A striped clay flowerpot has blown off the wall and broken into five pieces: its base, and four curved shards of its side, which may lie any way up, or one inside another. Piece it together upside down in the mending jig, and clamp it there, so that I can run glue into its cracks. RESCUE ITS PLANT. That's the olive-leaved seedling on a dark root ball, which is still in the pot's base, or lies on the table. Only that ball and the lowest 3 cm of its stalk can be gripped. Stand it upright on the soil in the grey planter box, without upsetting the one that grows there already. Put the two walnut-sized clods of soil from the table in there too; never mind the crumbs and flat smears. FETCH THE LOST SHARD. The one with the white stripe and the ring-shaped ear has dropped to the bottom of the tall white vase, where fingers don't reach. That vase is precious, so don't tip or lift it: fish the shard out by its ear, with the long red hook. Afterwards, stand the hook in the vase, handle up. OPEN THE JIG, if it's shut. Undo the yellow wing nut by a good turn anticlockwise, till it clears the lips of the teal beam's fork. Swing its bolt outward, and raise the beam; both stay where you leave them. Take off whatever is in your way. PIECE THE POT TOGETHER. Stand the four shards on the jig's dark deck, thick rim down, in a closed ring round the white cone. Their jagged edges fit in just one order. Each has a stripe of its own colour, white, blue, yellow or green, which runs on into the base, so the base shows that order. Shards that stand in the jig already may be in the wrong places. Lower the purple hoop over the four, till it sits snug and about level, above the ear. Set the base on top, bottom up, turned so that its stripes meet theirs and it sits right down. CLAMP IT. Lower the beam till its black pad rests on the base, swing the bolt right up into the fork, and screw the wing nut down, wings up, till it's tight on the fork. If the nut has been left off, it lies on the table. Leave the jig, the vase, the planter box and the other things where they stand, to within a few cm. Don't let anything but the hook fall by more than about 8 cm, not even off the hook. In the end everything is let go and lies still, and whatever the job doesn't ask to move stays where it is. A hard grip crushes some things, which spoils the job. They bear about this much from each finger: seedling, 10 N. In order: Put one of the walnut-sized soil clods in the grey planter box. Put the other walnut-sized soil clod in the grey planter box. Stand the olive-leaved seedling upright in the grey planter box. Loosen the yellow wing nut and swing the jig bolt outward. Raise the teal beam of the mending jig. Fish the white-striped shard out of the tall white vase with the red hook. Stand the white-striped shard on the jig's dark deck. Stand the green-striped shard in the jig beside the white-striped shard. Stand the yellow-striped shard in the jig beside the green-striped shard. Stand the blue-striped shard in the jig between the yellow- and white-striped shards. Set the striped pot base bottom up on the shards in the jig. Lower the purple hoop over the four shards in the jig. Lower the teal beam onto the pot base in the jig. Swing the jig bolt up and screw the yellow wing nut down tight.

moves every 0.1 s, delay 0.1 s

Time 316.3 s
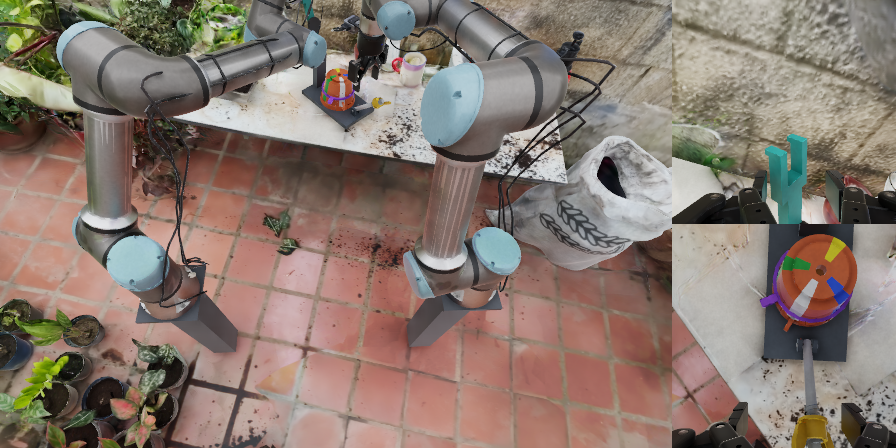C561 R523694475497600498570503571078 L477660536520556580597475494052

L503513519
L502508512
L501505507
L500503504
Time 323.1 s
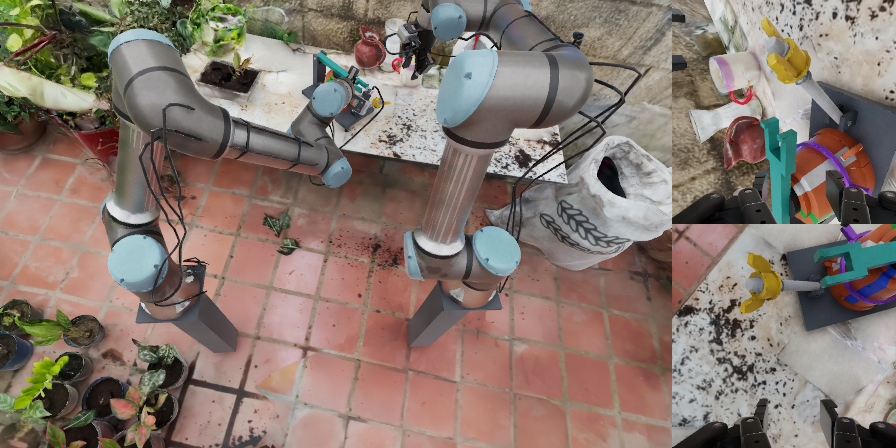C561 R559694491490599511447485583047 L508700482518556581454578457052

R491501482523397492500 L399484485
R490501482525395490500 L398485485
R490502482527393489500 L397485485
R490502481529391486500 L413487488
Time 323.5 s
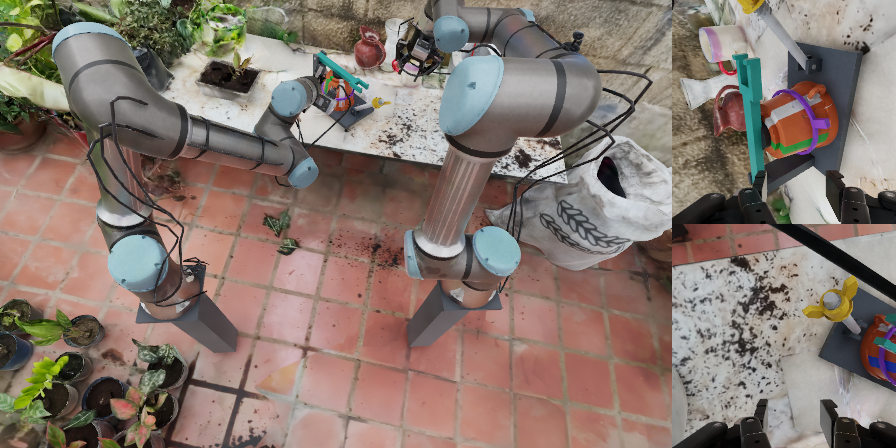C561 R557695488484597516406480528047 L485696478518556581454578457052

R490502481531390485500 L429489490
R490501481533388482500 L452492493
R489501480536387480500 L471494496
R489501480538385478500 L484496498
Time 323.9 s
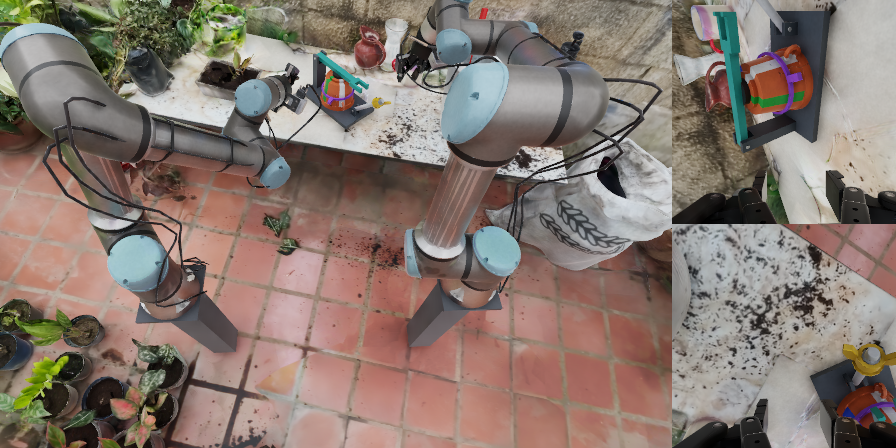C561 R555695485479595521409489460047 L467694475518556581454578457052

R489501479541384476500 L492497499
R489501479543383474500 L496497500
R488501478546382472500 L498498500
R488501478548381469500 L499498500
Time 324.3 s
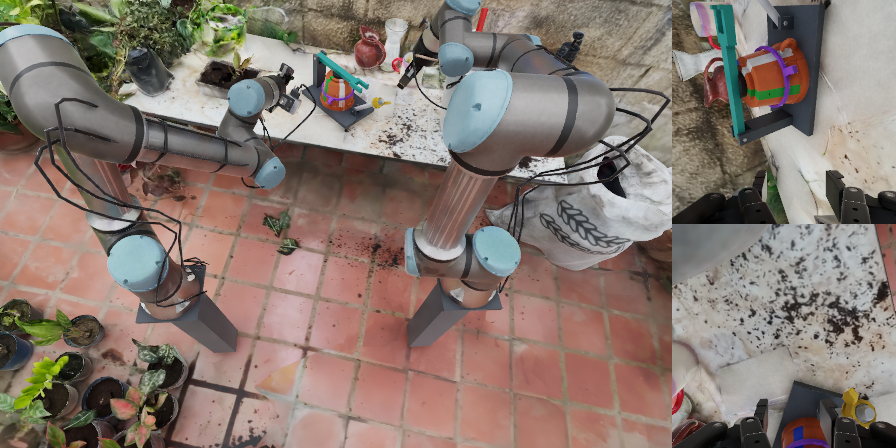C561 R553695482474593526453512412047 L464694475518556581454578457052

R488501478551380467500
R488501477553379465500
R487501477556378462500
R487501476559378460500
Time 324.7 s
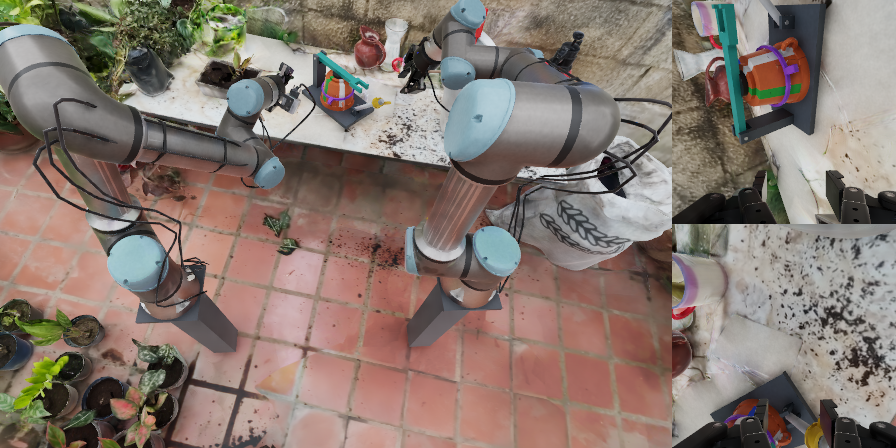C561 R551695478469590532517538409047 L464693475519555581454578457052

R487501476561377458500
R487501476564377455500
R487501475567377453500
R486501475570377450500
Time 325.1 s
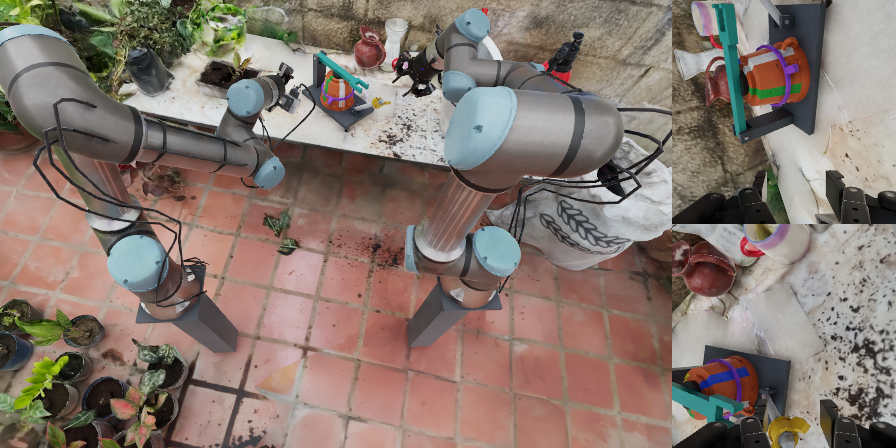C561 R549695475464586536571551451047 L464693475518555581454578457052

R486501474572377447500
R486501474575377444500
R486501474578377442500
R486501473580377439500
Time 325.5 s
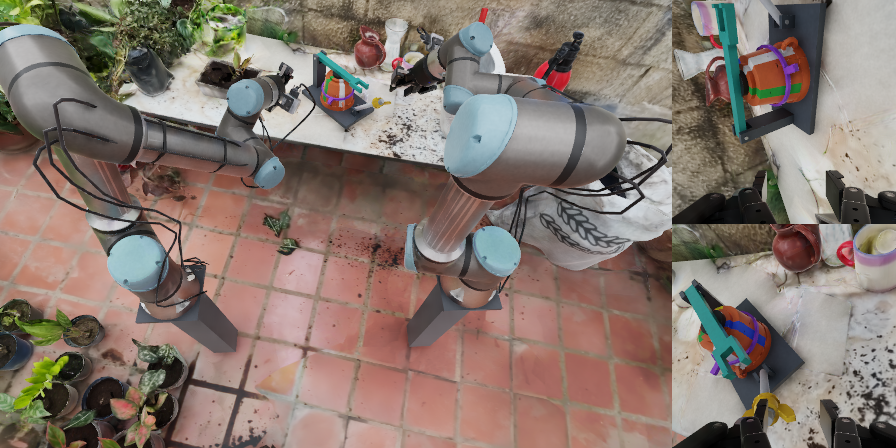C561 R547695472459581541591538516047 L464693475518555581454578457052

R486501473583378437500
R487501475578389441500
R488501477572399445500
R490501480562415454500
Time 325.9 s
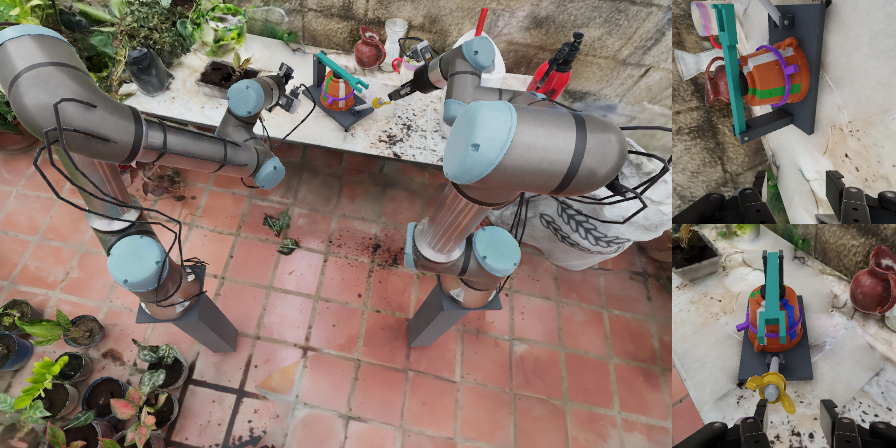C561 R546695468455576546571499571047 L464693475518555581454578457052

R491501483551431462500
R493501487541446470500
R495501490530461478500
R497501494519476486500
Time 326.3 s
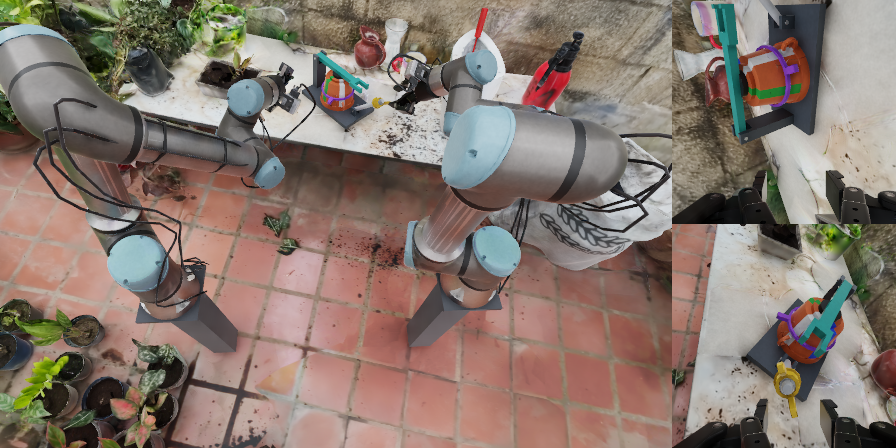C561 R544695465450571549522456587047 L464693475518555581454578457052

R499501497510487492500
R500501498505494496500
R500501499502497498500
hold
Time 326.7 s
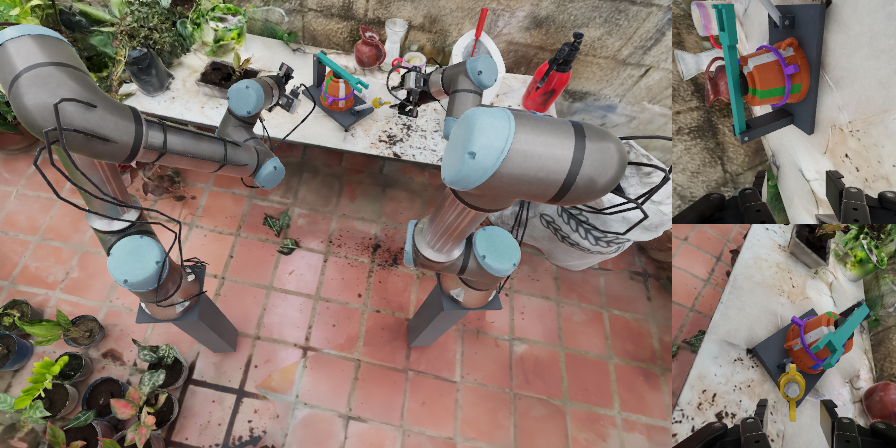C561 R543695464449570550505444583047 L464693475518555581454578457052

hold
hold
hold
hold
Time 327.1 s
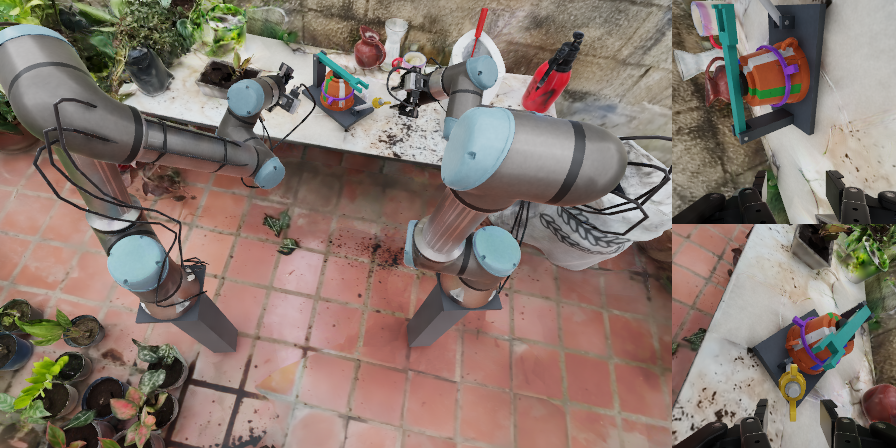C561 R543696464449570550503443582047 L464693475518555581454578457052

hold
hold
hold
hold
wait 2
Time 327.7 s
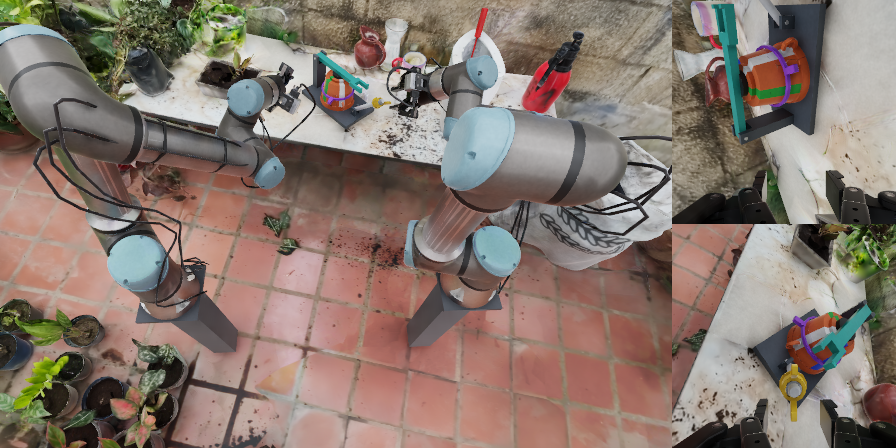C561 R543696464449570550504444583047 L464693475518555581454578457052

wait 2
R493507507500501500500
R486515514499501500500
R481520518
R479524521
R479524520
R481524519
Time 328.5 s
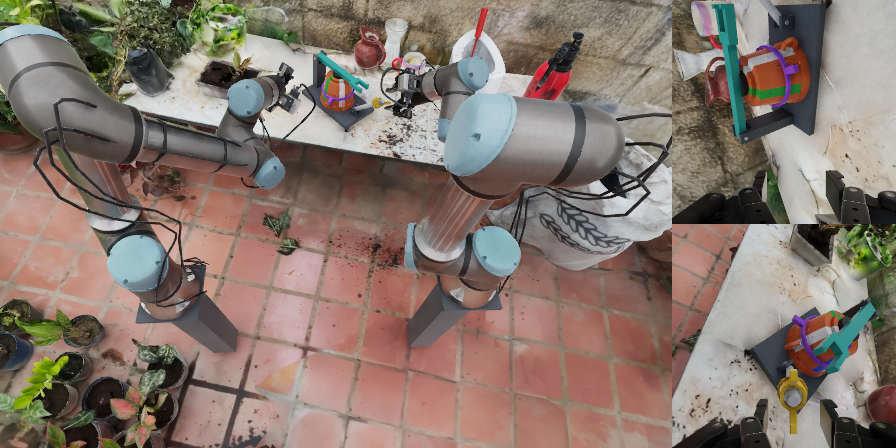C561 R540700467449570550504444583047 L464693475518555581454578457052

R484520515
R488516512
R492511508
R495506505
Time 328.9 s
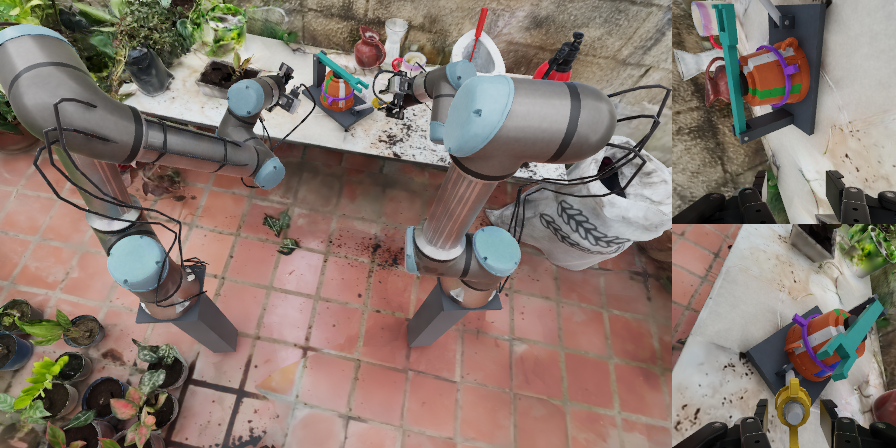C561 R536705471449570550504445583047 L464693475518555581454578457052

R497503503499500500460
R499501501499500500460
R499501501499500500460
R500501500
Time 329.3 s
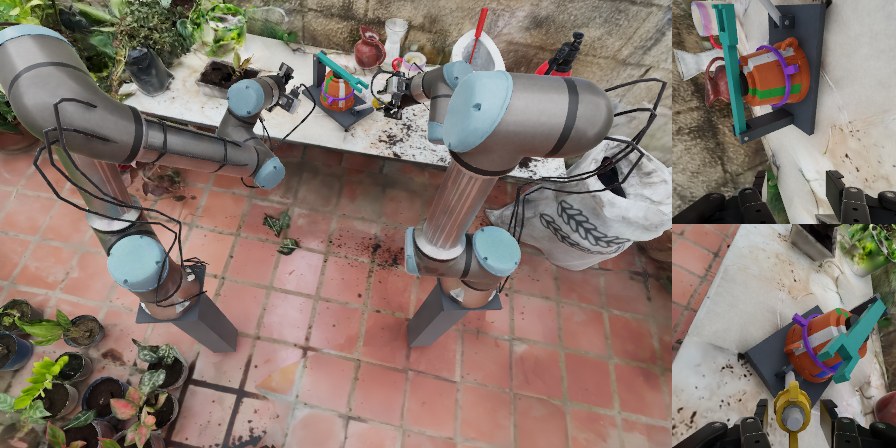C561 R535706472449571549504445583043 L464693475518555581454578457052

R500500500500500500462
R500500500500500500472
R500500500500500500473
R500500500500500500473
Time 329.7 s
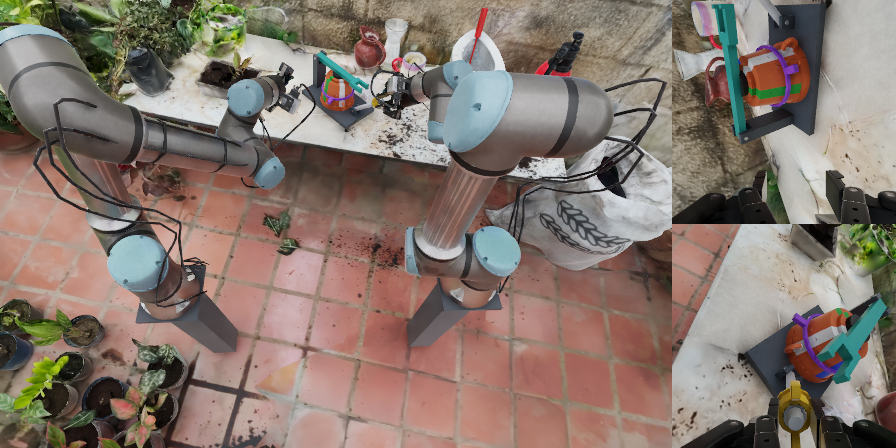C561 R535706472449571549504445584028 L464693475518555581454578457052

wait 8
R495493506493500493490
R489486513485499486490
R483482519478499480490
R479479524474498475490
R476481527471498473490
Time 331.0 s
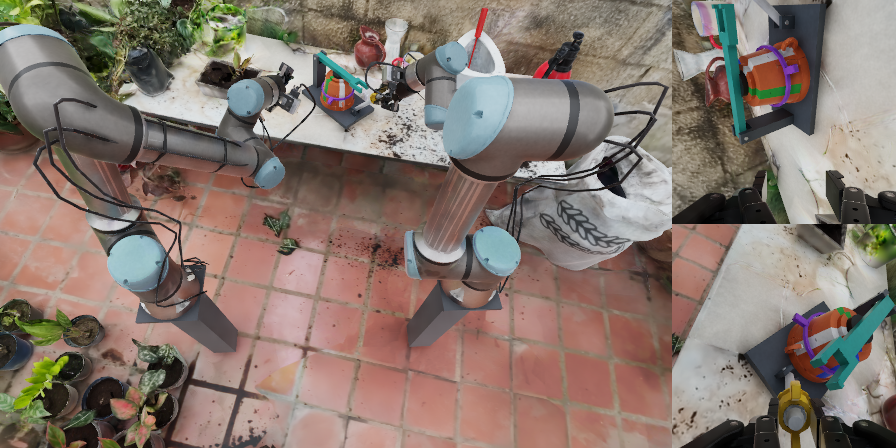C561 R532703475455579541499454589028 L464693475518555581454578457052

R474483529470498472490
R473486531470498471490
R472490532469498471490
R476493527474498475490
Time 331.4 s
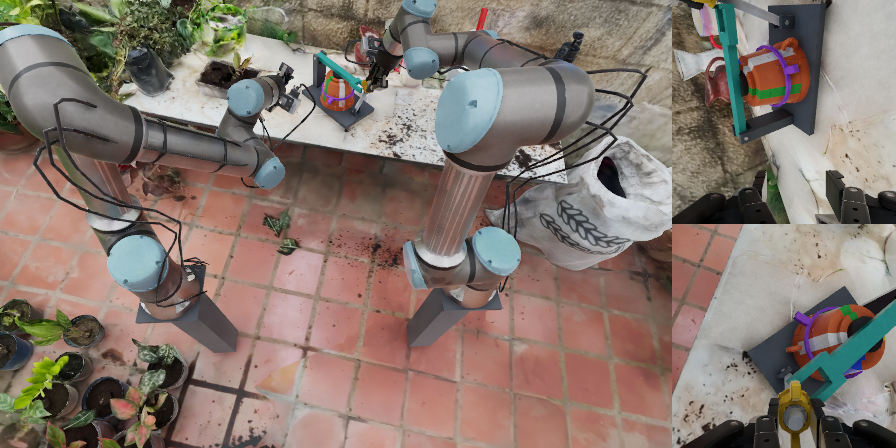C561 R526698482475595519490478597028 L464693475518555581454578457052

R481496522479498479490
R488499514486499486490
R493500508492499491490
R497500504496500496490
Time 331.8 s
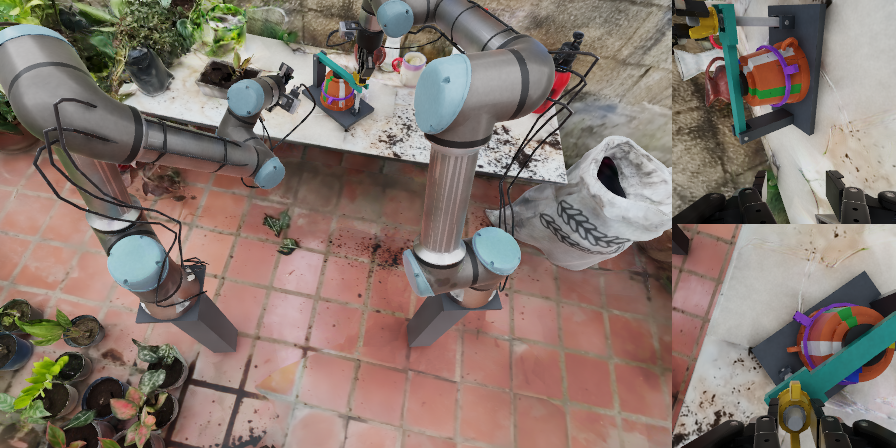C561 R521697488492600501486498599028 L464693475518555581454578457052

R499500502
hold
hold
hold
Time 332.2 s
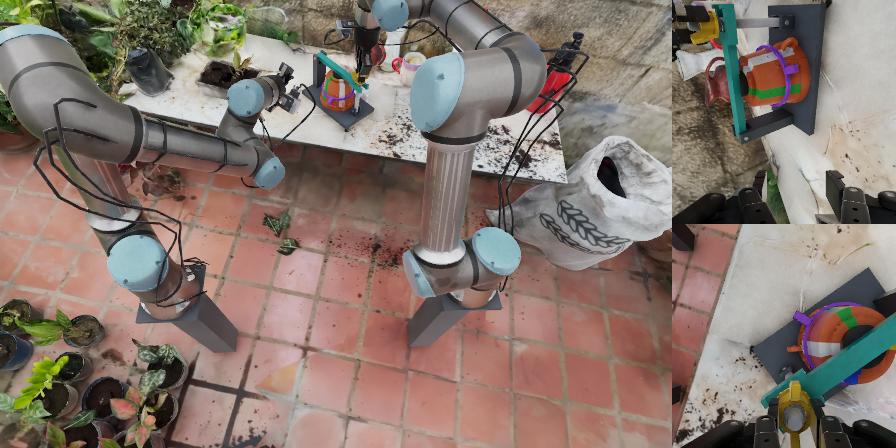C561 R520697488495600498486501599028 L464693475518555581454578457052

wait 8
R500501500499522499490
R500501500498544499490
R500501500497565498490
R500502500496578498490
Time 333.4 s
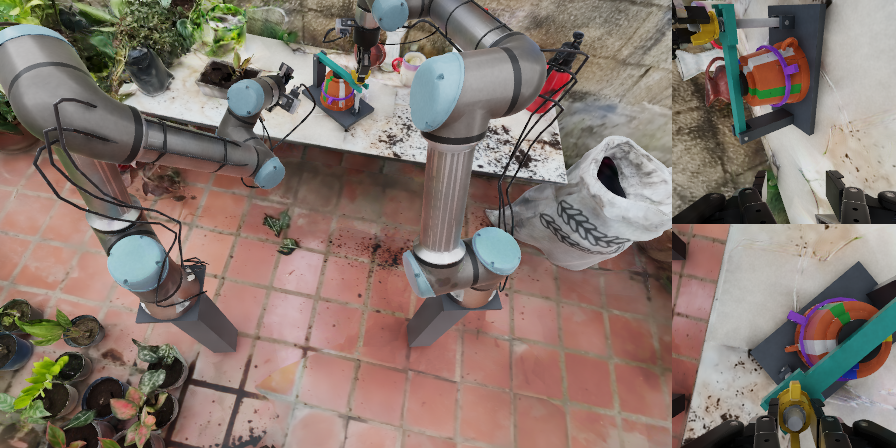C561 R520697488495600498501502600028 L464693475518555581454578457052

R500502500496585498490
R500502500496589498490
R500502500496590498490
R500502500496592498490
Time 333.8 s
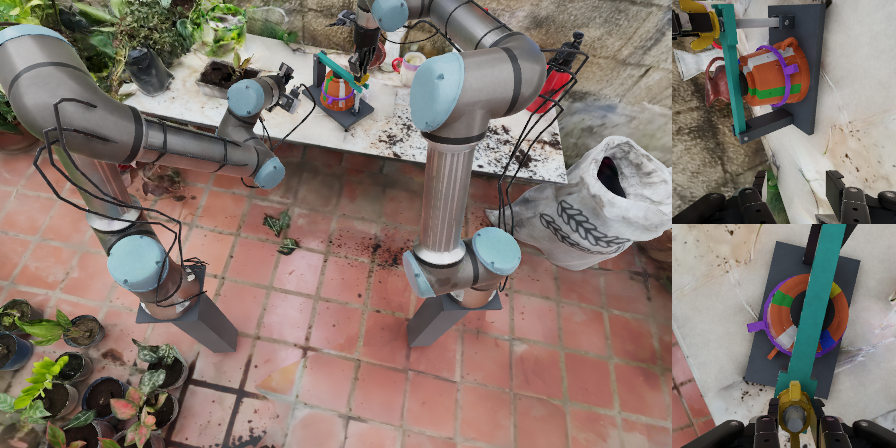C561 R520697488495600498563504578028 L464693475518555581454578457052

R500502500496594498490
R500502500496596498490
R500502500496598498490
R500502500496600498490
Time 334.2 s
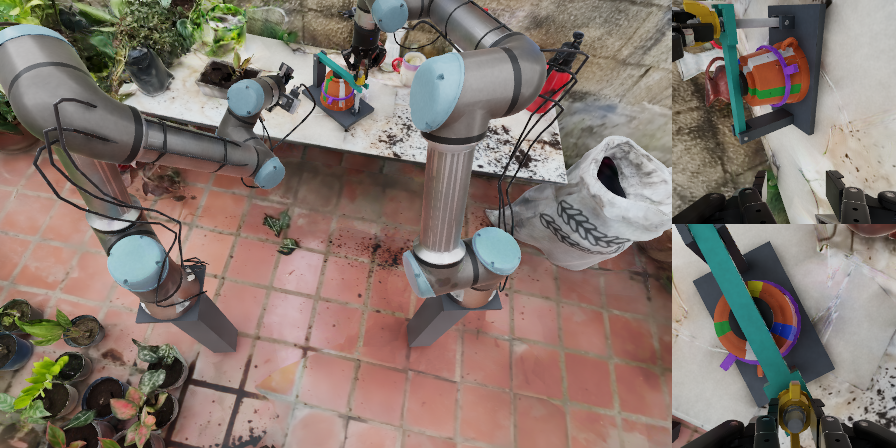C561 R520698488496600498598505518028 L464693475518555581454578457052

R500502500495601498490
R500502500495603498490
R500502500495605498490
R500502500495607498490
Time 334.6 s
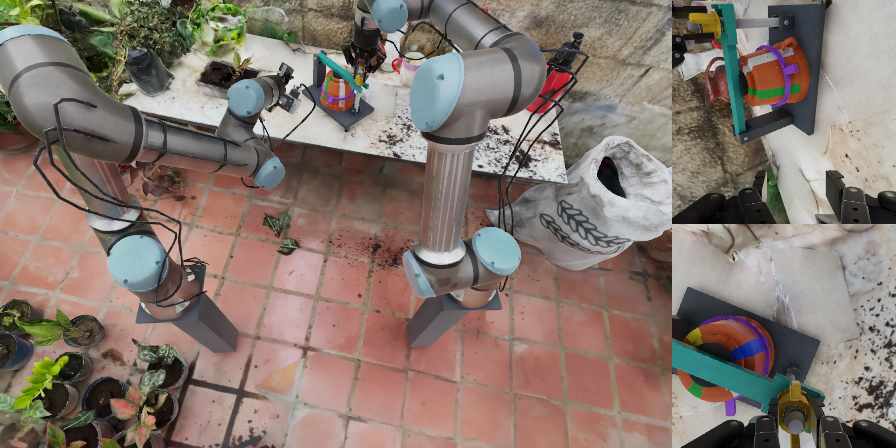C561 R520698488496600498587503450028 L464693475518555581454578457052

R499502500495608498490
R499502500495610498490
R499502500495612498490
R499502500495614498490
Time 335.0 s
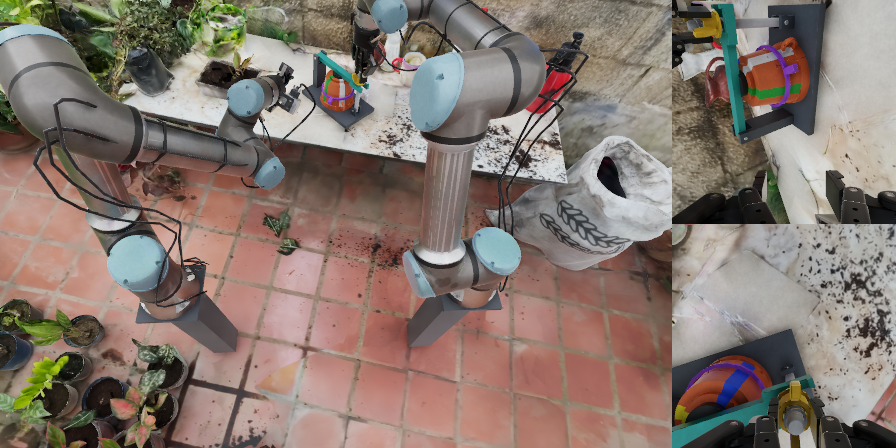C561 R520698488496600498533499406028 L464693475518555581454578457052

R499502500495616498490
R499502500495617498490
R499502500495619498490
R499502500495621498490
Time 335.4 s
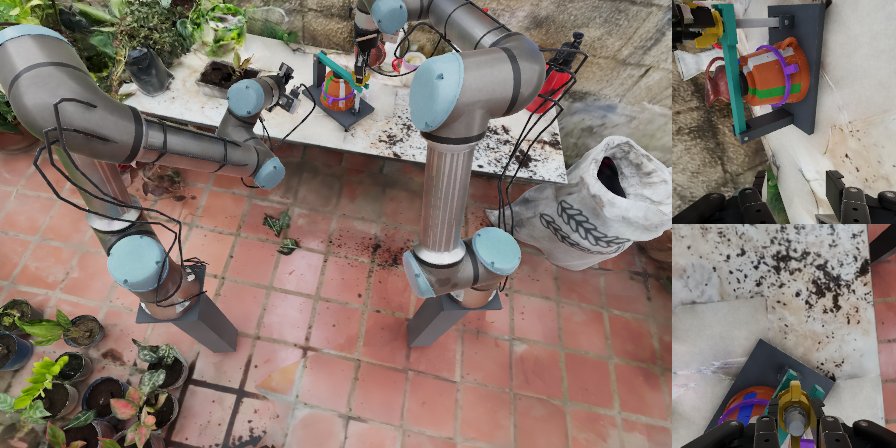C561 R520698488496600498464496407028 L464693475518555581454578457052

R499502500494623498490
R499502500494624498490
R499502500494626498490
R499502500494628498490
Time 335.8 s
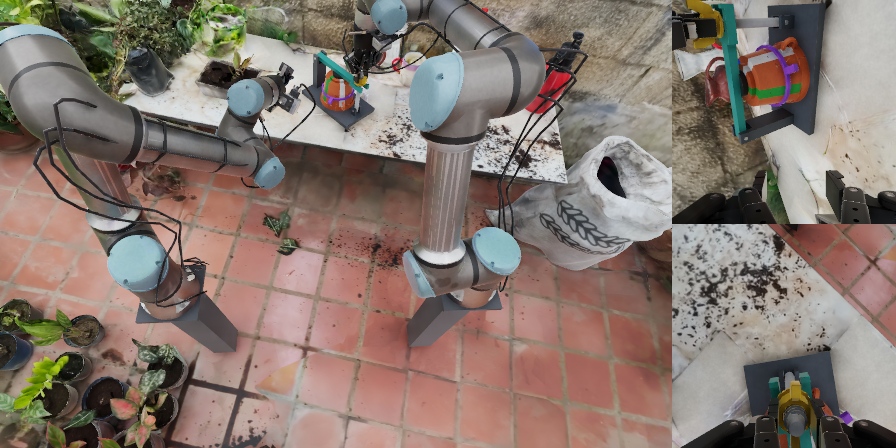C561 R520699488495600498412495452028 L464693475518555581454578457052

R499502500494630498490
R499502500494631498490
R499502500494633498490
R500502500493635497490
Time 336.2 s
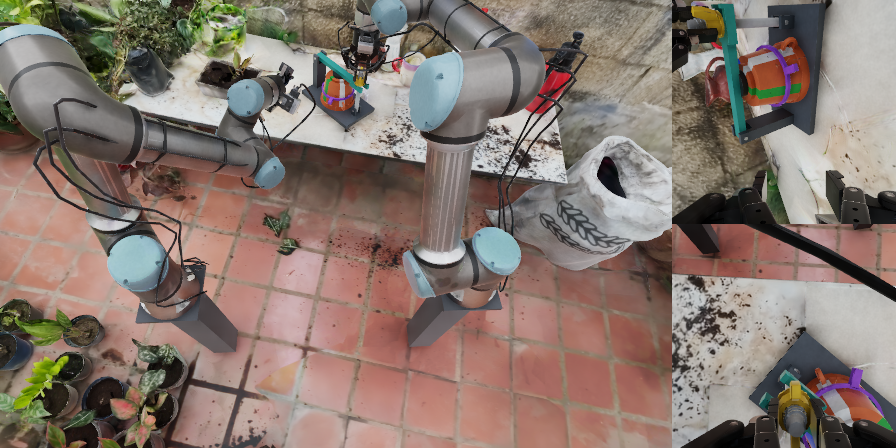C561 R520699489495600498402496521028 L464693475518555581454578457052

R499502500493637497490
R500502500493638498490
R500502500493640497490
R500502500493642497490
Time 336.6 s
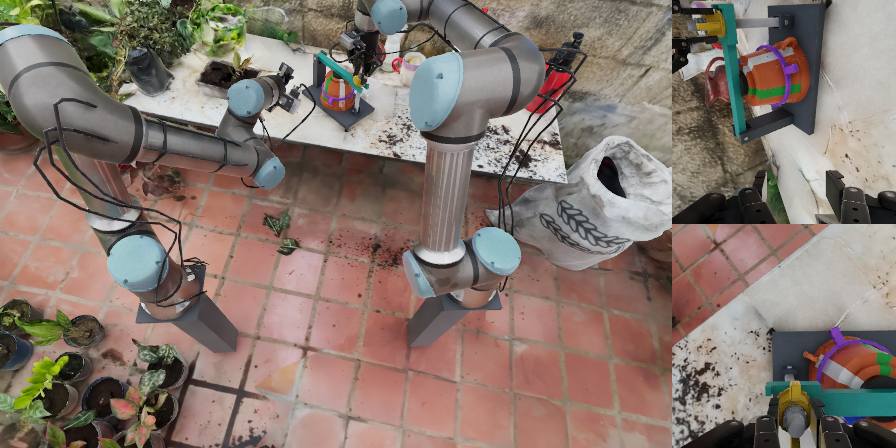C561 R520699489495600498439499579028 L464693475518555581454578457052

R499502500494629498490
R500502500494617498490
R500502500495596498490
R499502500496576499490
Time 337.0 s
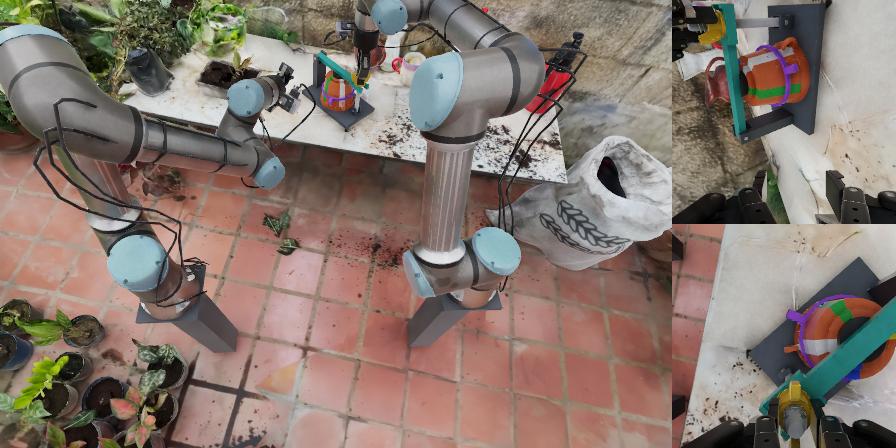C561 R520700488495600498505502600028 L464693475518555581454578457052

R499501500497556499490
R499501500498536499490
R499501500499520500490
R499501500500510500490
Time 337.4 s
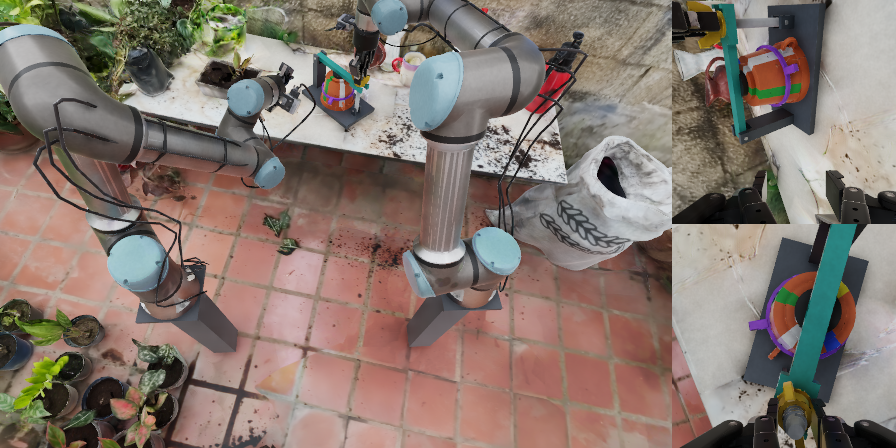C561 R520700488495600498554504584030 L464693475518555581454578457052

R499501500500505500490
R499500500
R499500500
R500500500
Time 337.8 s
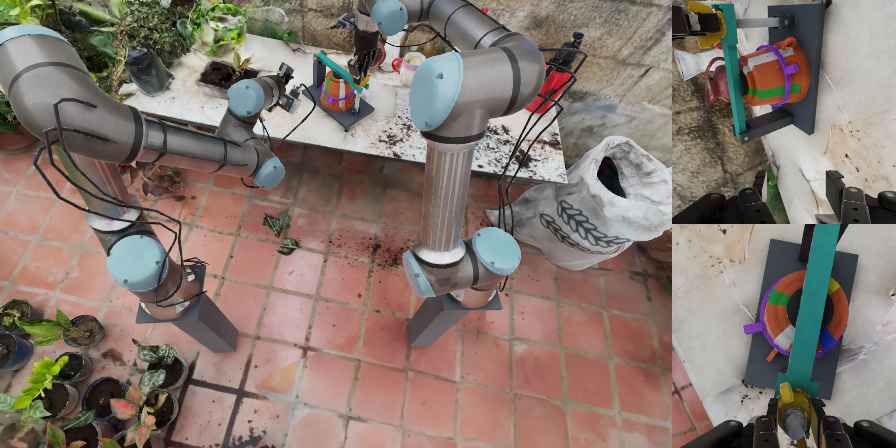C561 R520700488495600498559505581029 L464693475518555581454578457052

hold
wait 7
R500500500500511500490
R500500500499522500490
R500500500499532499490
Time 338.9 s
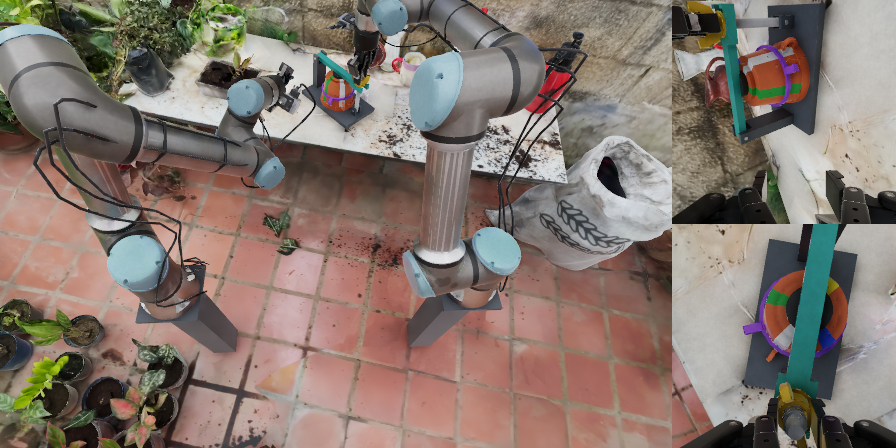C561 R520700488495600498561505579029 L464693475518555581454578457052

R499500500498539499490
R500500499498536499490
R500500499499530499490
R500500499499520500490
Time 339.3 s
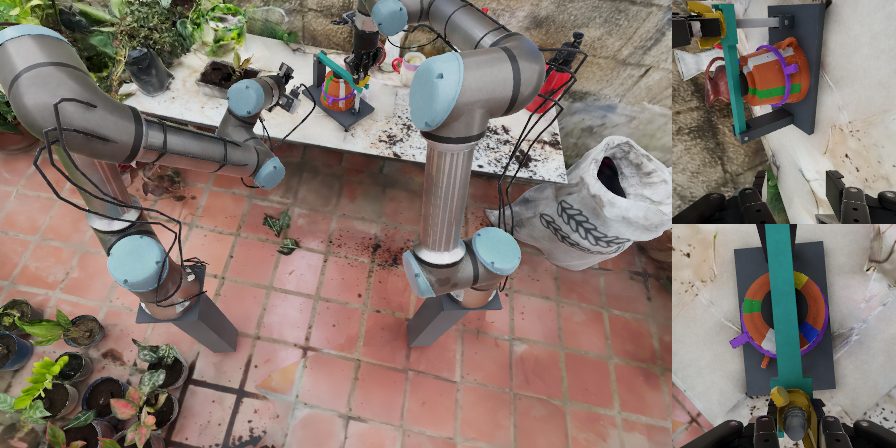C561 R520700488495600498581505559029 L464693475518555581454578457052

R500500499499512500490
R500500499500507500490
R500500499500503500490
hold
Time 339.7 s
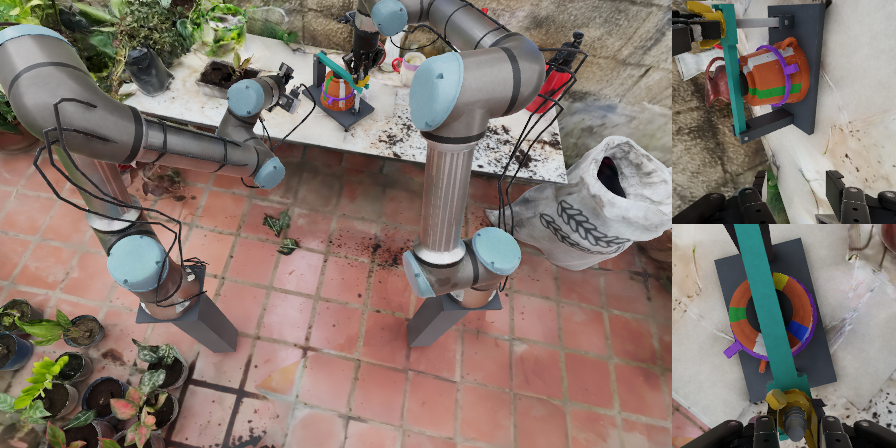C561 R520700488495600498588505548029 L464693475518555581454578457052

hold
hold
hold
hold
R500500499499500500521
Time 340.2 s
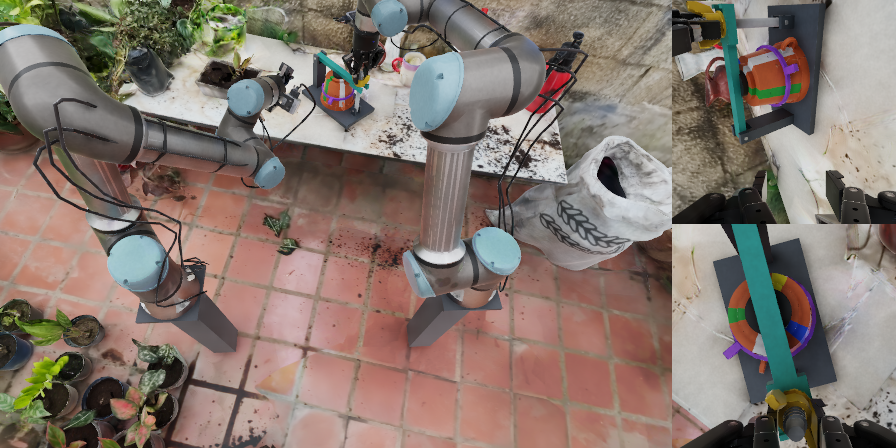C561 R520700488495600498588505547029 L464693475518555581454578457052

R500500499499500500521
R500500499499500500521
R500500499499500500521
R500500499500500500521
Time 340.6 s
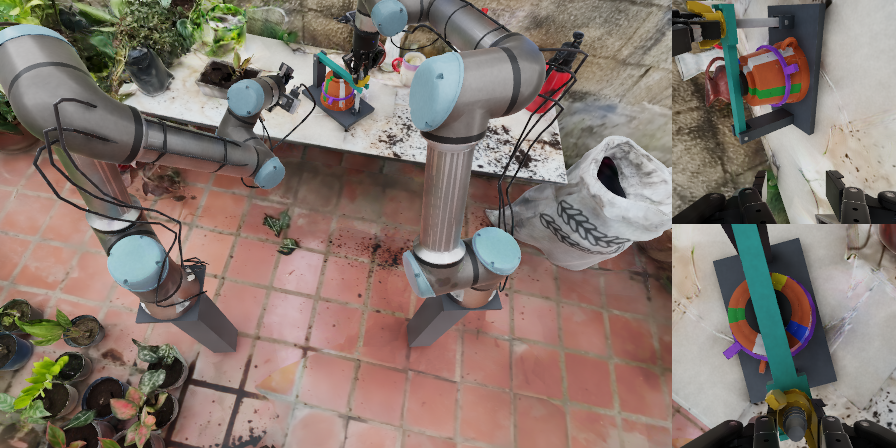C561 R520700488495600498588505547037 L464693475518555581454578457052

R499499500500500500507
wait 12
R501484500
R502468501
R502453501
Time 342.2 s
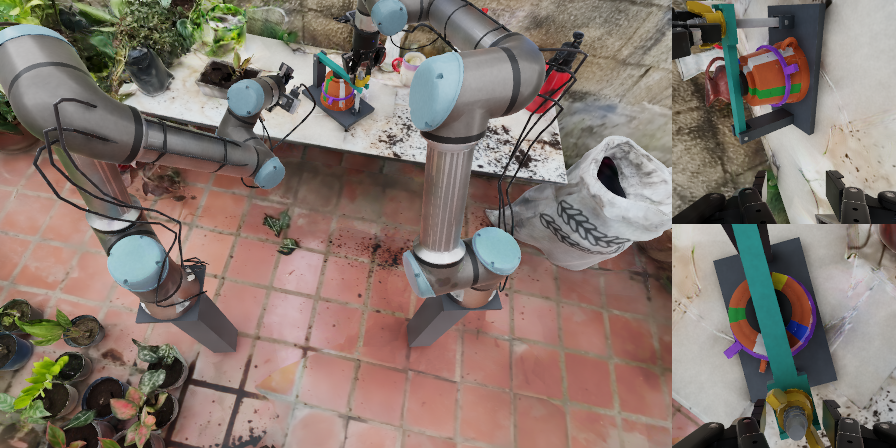C561 R520699488495600498588505547051 L464693475518555581454578457052

R503441501
R503446500
R503454500
R502468500
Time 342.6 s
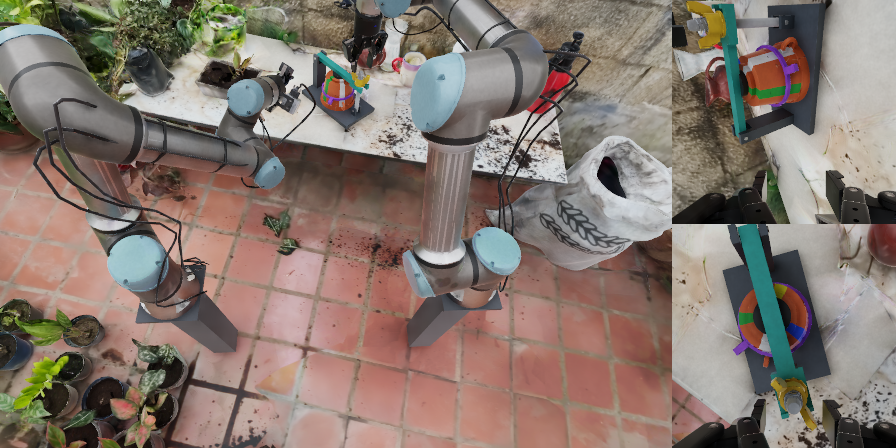C561 R520688489495600498588505547051 L464693475518555581454578457052

R502480500
R501488500
R501493499
R501496499
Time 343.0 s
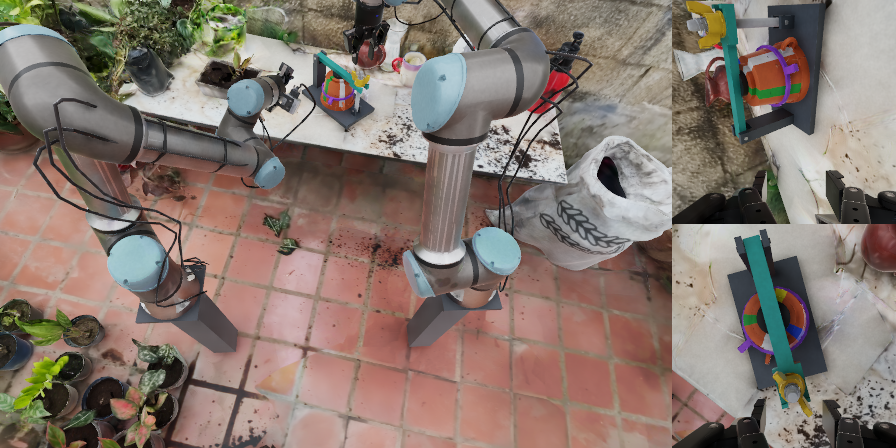C561 R521682489495600498588505547051 L464693475518555581454578457052

R501497499
R501498499
hold
hold
